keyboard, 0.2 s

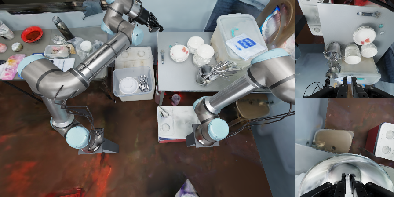R 941 944 519, -3 99 10, -97 0 -23, 12. L 70 642 699, 76 64 4, -5 1 100, 12. Camera 1076, -1 92 38, 100 1 0

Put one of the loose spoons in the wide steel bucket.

R> d1 f8 s1 i1 x8
